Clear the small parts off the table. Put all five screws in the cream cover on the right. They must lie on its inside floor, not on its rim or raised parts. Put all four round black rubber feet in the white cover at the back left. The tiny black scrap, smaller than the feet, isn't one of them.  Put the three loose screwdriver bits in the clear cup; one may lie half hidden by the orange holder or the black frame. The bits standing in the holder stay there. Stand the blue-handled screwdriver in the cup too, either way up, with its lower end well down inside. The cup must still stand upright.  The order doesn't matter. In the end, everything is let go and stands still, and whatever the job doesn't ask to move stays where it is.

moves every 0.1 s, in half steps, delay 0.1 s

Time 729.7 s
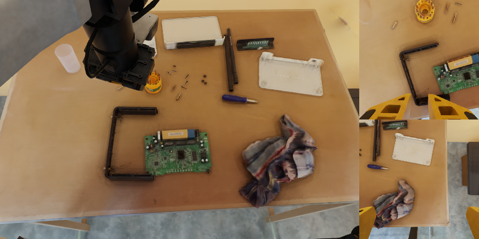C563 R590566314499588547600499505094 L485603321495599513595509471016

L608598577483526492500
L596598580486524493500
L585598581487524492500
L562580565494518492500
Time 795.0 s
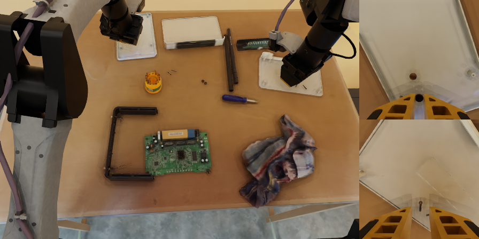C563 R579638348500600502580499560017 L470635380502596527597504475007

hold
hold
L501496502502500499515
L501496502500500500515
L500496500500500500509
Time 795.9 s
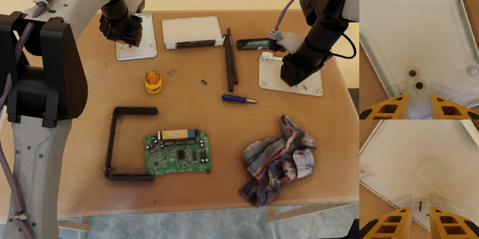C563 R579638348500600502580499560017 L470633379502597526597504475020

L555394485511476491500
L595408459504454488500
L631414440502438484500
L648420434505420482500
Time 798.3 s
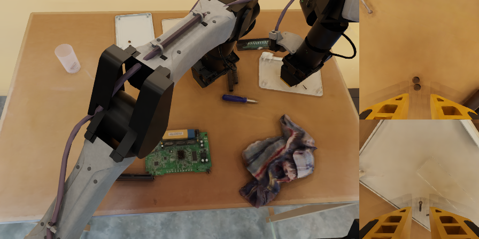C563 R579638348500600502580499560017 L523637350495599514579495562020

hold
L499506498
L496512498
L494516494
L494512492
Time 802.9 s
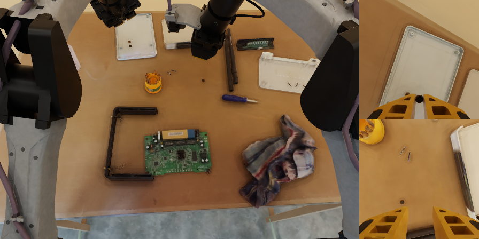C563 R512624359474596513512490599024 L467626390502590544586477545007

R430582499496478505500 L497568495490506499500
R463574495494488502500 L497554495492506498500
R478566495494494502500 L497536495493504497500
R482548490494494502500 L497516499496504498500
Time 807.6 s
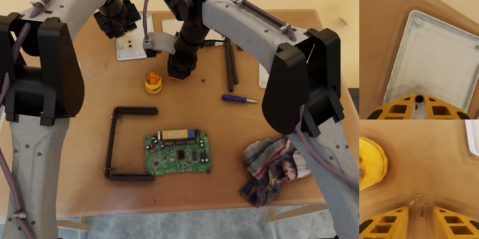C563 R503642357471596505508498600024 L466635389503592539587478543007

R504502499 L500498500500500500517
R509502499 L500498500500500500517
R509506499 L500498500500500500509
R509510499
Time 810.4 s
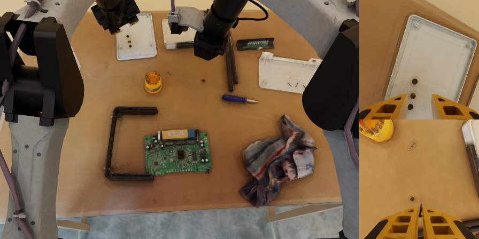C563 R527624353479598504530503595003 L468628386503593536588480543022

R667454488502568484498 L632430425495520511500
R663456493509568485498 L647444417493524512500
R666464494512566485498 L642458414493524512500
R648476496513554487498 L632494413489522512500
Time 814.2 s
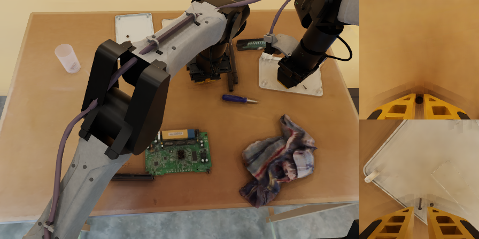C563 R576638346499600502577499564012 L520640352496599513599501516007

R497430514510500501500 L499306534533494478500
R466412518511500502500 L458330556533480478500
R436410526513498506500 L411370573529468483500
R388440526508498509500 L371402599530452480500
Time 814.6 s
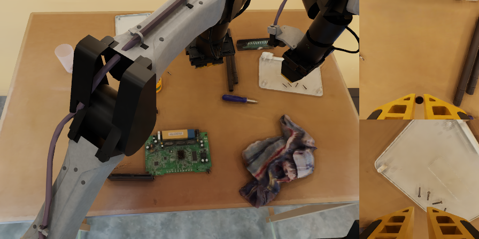C563 R574628348499600506577497564012 L517623357502597523597493522007

R347468519502498511500 L355422608531442477500
R329480520501500512500 L357426606532440472500
R324494516498502516500 L366424603537440469500
R325502515497504517500 L371448602535442465500
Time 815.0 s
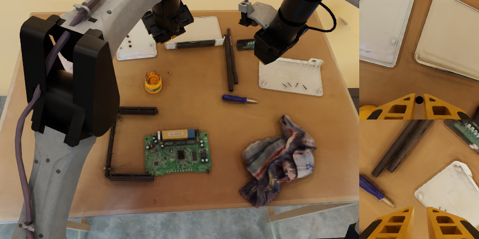C563 R550620352495599513573495568012 L492622377501593537584479550007

R325500515498506518500 L374476600529446464500
R322504514500506519500 L392472590526458466500
R321512513502506521500 L412474584525470469500
R329530510503504519500 L447490569518482476500
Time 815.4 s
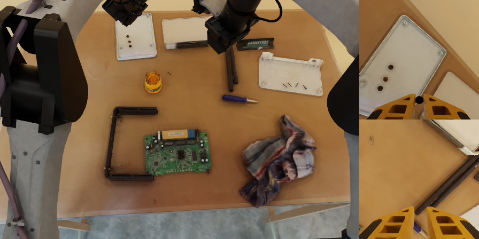C563 R522616356486597518573498569012 L469622393500586550563461567007

R337544507502504518500 L470496553515492483500
R382580499495504511500 L489506531508498487500
R421610492489504505500 L498516516505502489500
R456610491486504500500 L499528506500502493500
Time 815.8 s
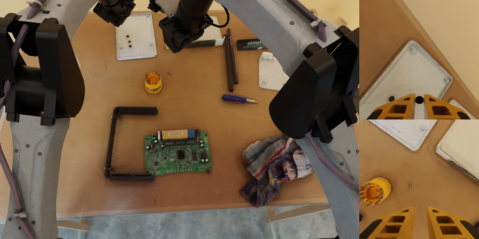C563 R501622359478595523572500569012 L465628397502586552558457569007

R474604486482504495500 L498548497494502494500
R480596480481502493500 L497540495494502494500
R480582480484500494500 L496522498
R482554481488500496500 L497496502503502493500
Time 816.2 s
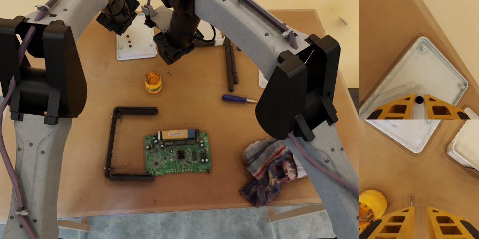C563 R500634359482597517574502567012 L465637396502588547559461571007

R482536483493500500500 L497480509507500496500
R483528485493500500500 L497478507506500494500
R483528482493498500500 L497476507506500494500
R483522485494498499500 L497476507507500496500
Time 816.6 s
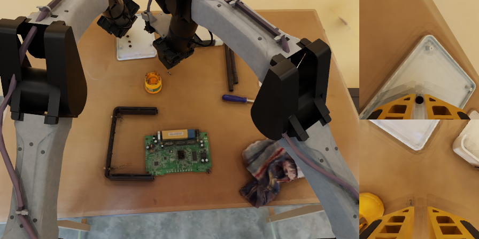C563 R500635358482597516574502567012 L465637396503588548558459571007

R483524485 L501478504
R484524487 L502476503
R492522488 L503470505
R498514494 L503470505
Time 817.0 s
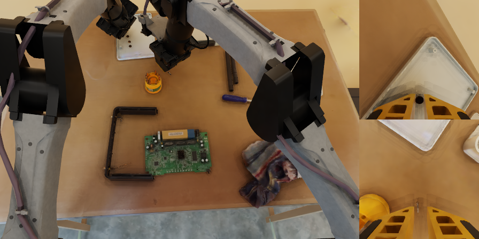C563 R498638357483597515573503568012 L465638396504588548558459571007

L501470504
L501476504
L501488502
hold
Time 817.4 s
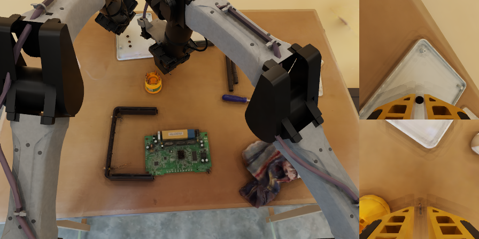C563 R497638356482597514574504568012 L465634397504586550557457569007

L502506499
L502506499
L500504500
L500504500
L500504500
R501496502 L500504500
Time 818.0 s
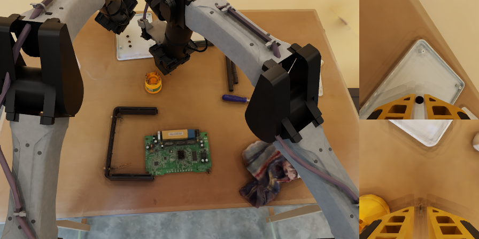C563 R498639356483598513574504568012 L465634397504586550557457569007

R499494503 L502504499
R499492503 L500504500
R499490503 L500504500
R499490503 L502504499
R499492503
R499492503
R498496501
R499500498
R501504497
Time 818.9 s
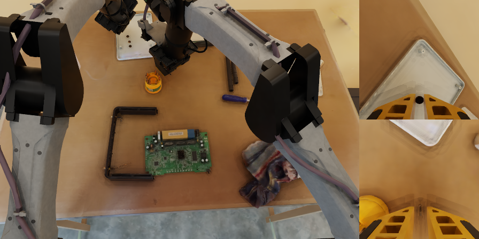C563 R497640356483598514574504568012 L465634397504586550557457569007

R502502496
R499496498
R500500500
R501502497
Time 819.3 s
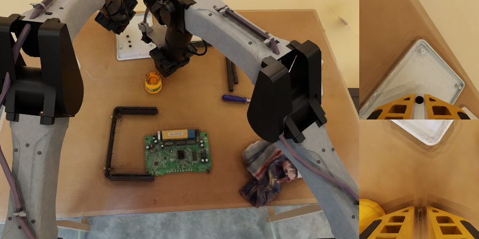C563 R498642356483598514574504568012 L465634397504586550557457569007

R501506497
R502506496
R502506496
R502506496
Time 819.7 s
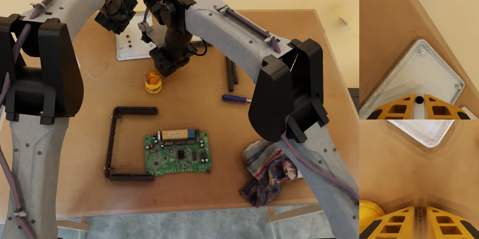C563 R497642356482597514574503568012 L465634397504586550557457569007

R502506496
R502506496
R502504496
R502506496
R502504496
R502504496
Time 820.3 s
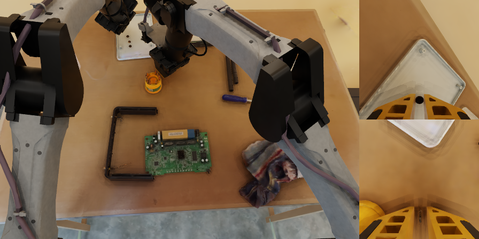C563 R497642356482597515574503568012 L465634397504586550557457570007

R502504496
R502504496
R502504496
R501504497
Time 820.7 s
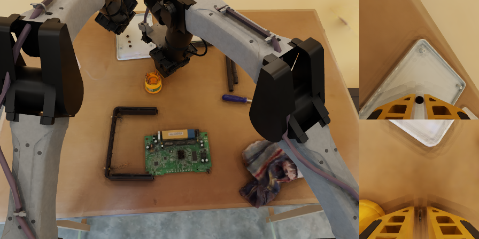C563 R498642356482597514574504568012 L465634397504586550557457570007

R502504499
R502504499
R502504499
hold
R502504499
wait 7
R500504500500500500488 L498500501500500500516
R500504500500500500488 L498500501500502500516
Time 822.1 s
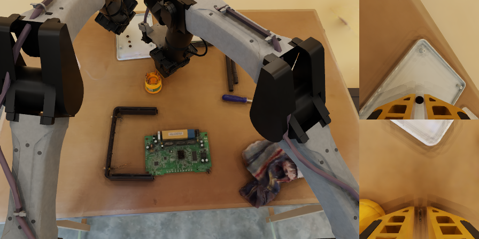C563 R498642356483597514574503568002 L465634397504586550557457570013

R497504499 L501500502500502500509
hold
hold
hold
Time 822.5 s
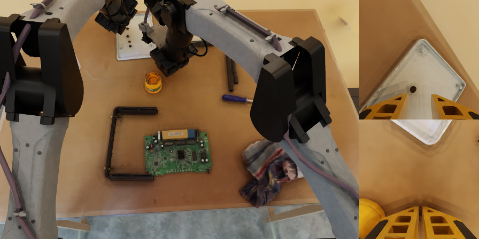C563 R498642356483597514574503568003 L465634397504586550557457570022

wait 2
R501444509508500509498 L501500502500500500511
R502382518517500515498 L499498503500500500511
R510344527524500518498 L501460504503502501505
R511314536528500520498 L501422509507504500500
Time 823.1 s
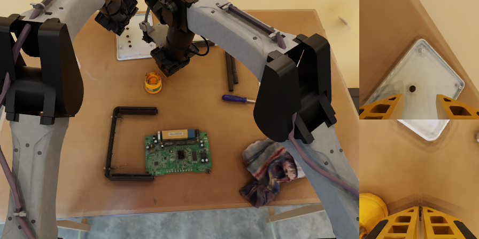C563 R498636356481597516574503568003 L465633397504587550557457570032

R562352521515500509498 L522404490507524507500
R605402507503500498498 L545400470505544516500
R648440496497498488498 L572420435501572523500
R666458494496496486498 L602410423506596527500
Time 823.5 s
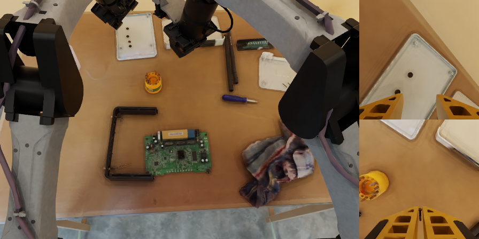C563 R513621355483597516576502565003 L468626392507589545569463562032

R670466493498494487498 L619416415510612527500
R670468496503492486498 L617436413512618528500
R668474500506492487498 L603462413513620527500
R666482501507490486498 L594474414517622525500
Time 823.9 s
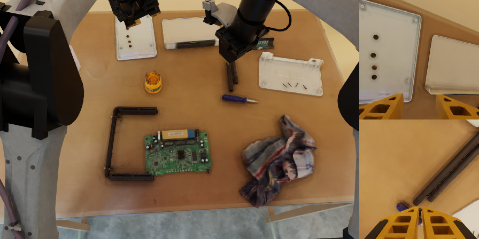C563 R542622351491599507577503564002 L487617380521589540595472513032

R649494505510490486498 L591474416522622522500
R633502508510490486498 L594468417527624516500
R594508512511488491498 L596464417534624511500
R568510513510490493498 L599464418539624508500
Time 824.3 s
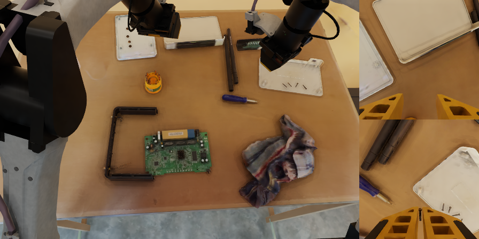C563 R564627349497600505577499564002 L501618368534589529587482455032

R542512516509490496498 L601468414543622503500
R525512517509492496498 L603472413546620501500
R518530512502494496498 L609480404550618496500
R516552502494496494498 L613484399552618492500
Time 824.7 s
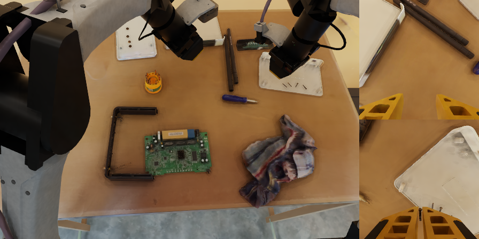C563 R568633348497600505575499566002 L517618356548585522546497411032

R515542505494496494498 L611500396549606491500
R514532507495498496498 L608512398547596488500
R513512513 L575536417531566492500
R513502516 L545554437514540496500
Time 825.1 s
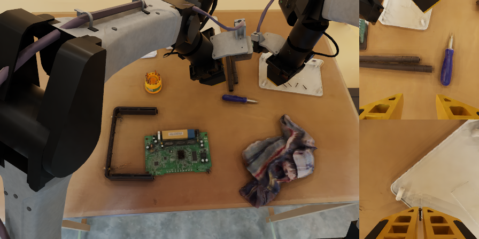C563 R569638347498600501575501567002 L535624342560579513499517401032

R513502516 L518546462505520497500
R513502516 L505542475499510498500
R510500515 L502534477496508501500
R504498514 L502530477494506502500
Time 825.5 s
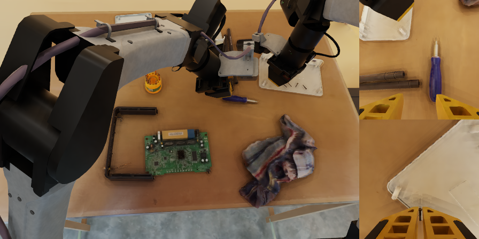C563 R570639347499600500574501567002 L537628340562577513493522403032

R500494514 L502524477494506502500
R499492513 L502522477493506500500
R498494508 L502520477493504500500
R498496504 L502520477493504500500
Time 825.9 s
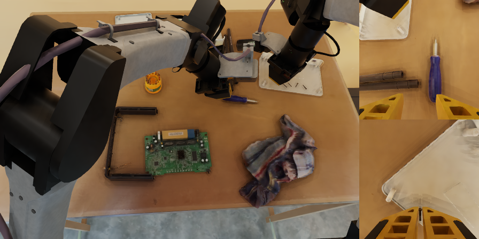C563 R570638349499600502574500567002 L537629340562578512493521403032

R499498503 L501518480496504501500
L501512487
L501504494
hold
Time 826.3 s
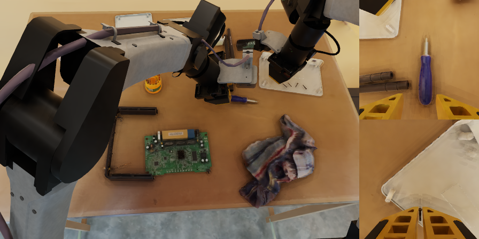C563 R570638349499600502574499567002 L537631337562578510491519402032

hold
hold
L503504501
L504508499500502500500
L506516498
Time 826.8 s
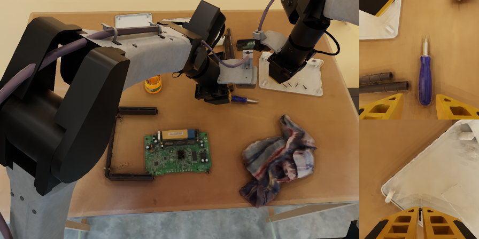C563 R570638349499600502574499567002 L537632337562578510491520402032

L505522497
L503522498
L501524497
L500522500
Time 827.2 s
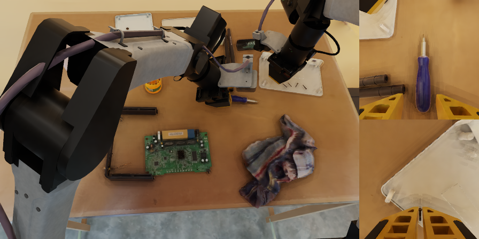C563 R570638349499600502574499567002 L538635337562578509490520403032

L500520500
L500516500
L499510498
L499506498
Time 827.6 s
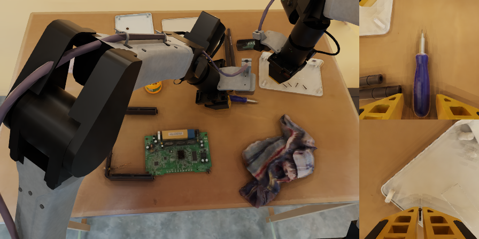C563 R570638349499600502574499567002 L538638337562578509490519402032

hold
L500502500500500500468
L500502500500500500468
L500502500500500500483
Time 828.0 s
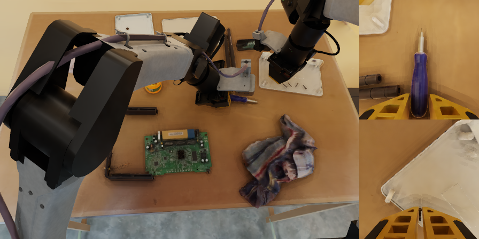C563 R570638349499600502574499567002 L538638337562578509490519402018

L500502500500500500483
L500502500500500500483
hold
L503460505503500498490
L507416510508500494490
L495374511511500502490
L485332517514500507490
L449308543527500518490
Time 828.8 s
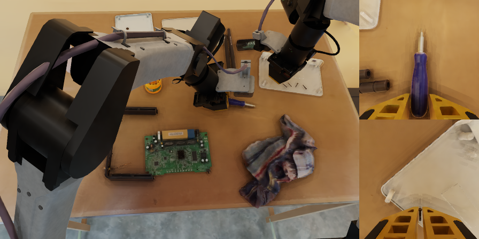C563 R570638349499600502574499567002 L535634333556583501488510401017

L410306560536500529490
L372350568535500546490
L344396579533498557490
L334416579536498565490
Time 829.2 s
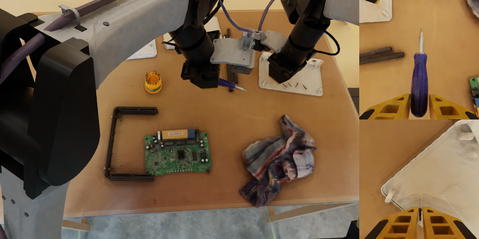C563 R570638349499600502574499567002 L520612336537593504483511402017

L333428574536500570490
L333440567534500573490
L332442565532498574490
L327436561533496576490
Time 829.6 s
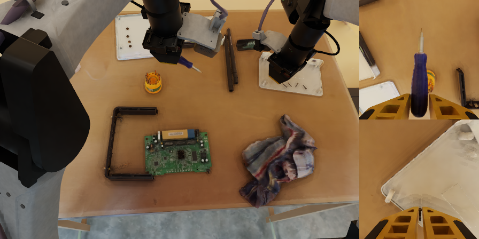C563 R570638349499600502574499567002 L497604344506599515477516404017

L325428558535496578490
L318426551531496580490
L313418544527494581490
L300412538525492582490
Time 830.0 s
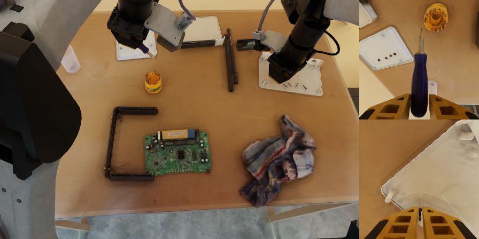C563 R570638349499600502574499567002 L474601351472592526471517406017

L293408536522492581490
L296420529516492576490
L304424522512492569490
L345450516501492552490
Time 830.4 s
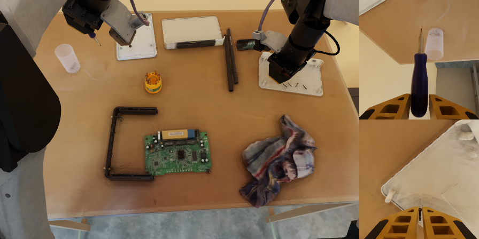C563 R570638349499600502574499567002 L446599359443577530468513406017

L384474509490494535490
L428492504488494522490
L454506504488494515490
L468494499494496513490
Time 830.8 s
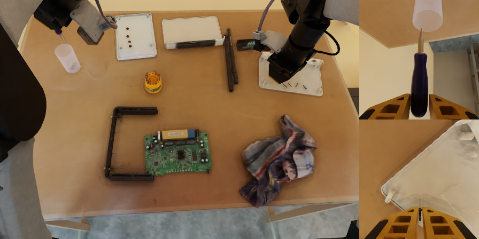C563 R570638349499600502574499567002 L435602360435573523468502405017

L472474502503496512490
L471462500507494510490
L471462500507494510490
L471462500508494509490
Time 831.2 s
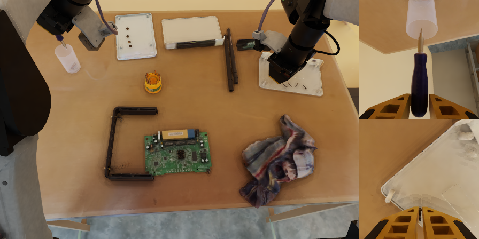C563 R570638349499600502574499567002 L435603360435573522468499405017

L472462502508494509490
L476466499508494509490
L486472500506496506490
L493480497
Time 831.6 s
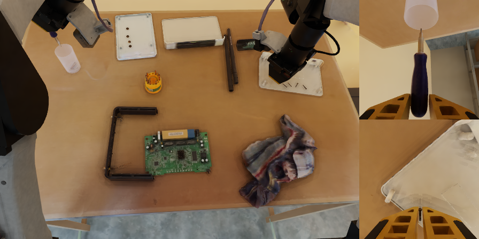C563 R570638349499600502574499567002 L431601361432570522470500405017

L498484501
L499490498
L500492500
L501492497
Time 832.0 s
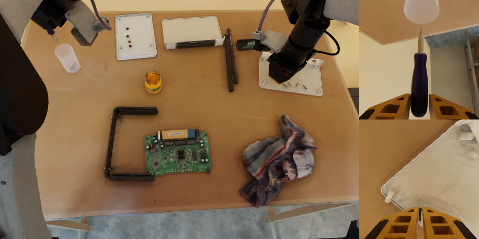C563 R570638349499600502574499567002 L431600361431569522470501405017

L501492497
L502494499
L500494500
L500494500
L500494500
L502496499
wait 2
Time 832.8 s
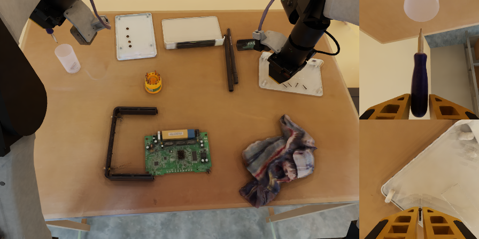C563 R570638349499600502574499567002 L431599361431569523470502405017

hold
hold
R500500500500500500521 L503518501
R500500500500500500521 L503534501
R500500500500500500514 L505554497
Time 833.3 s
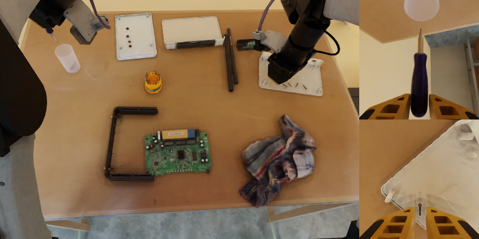C563 R570638349499600502574499567022 L431599361431569524470503405017

L507570493
R499464506507500500500 L509578492494500502490
R499426513513502501500 L511576491
R527398497519522500500 L511572491
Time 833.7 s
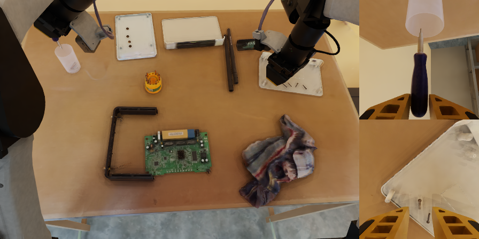C563 R570637349499600502574499567022 L431608361431569524471503405017

R554376481526540500500 L511568491
R589366460536568500528 L509560492
R613376442539590501528 L509556489494500502490
R621392437540600507512 L511546491494500502490
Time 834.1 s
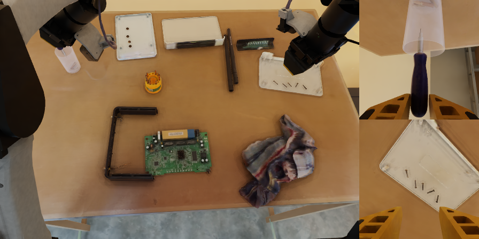C563 R581617345501598518589491544049 L431614361431569524471504404017

R624400437542604513500 L509538492492502503490
R613420439536592515500 L510534493494502502526
R602436444532576515500 L509534492492502503526
R574478456519552514500 L509534492491502501518
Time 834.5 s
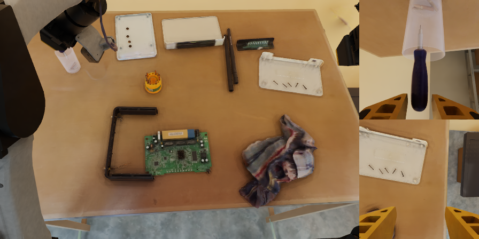C563 R602603338510593536599492495050 L431614361431569524471505404041

R552508466508534512500 L509534492491502501500
R522516478501518509500 L510530493494502502500
R503510486502508506500 L508526494494502502500
R494504492503504505500 L513506494
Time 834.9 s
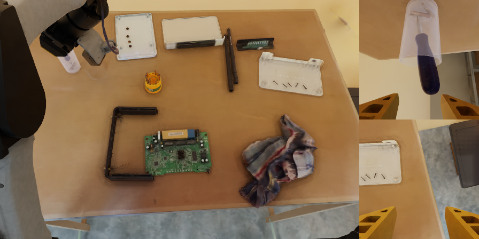C563 R609603335513592537598494480050 L432617360431569523470503404041

R494504492503502505500 L517488493
R494502492 L528464491
R494502492 L538440496
R494498494 L543422503509498499500
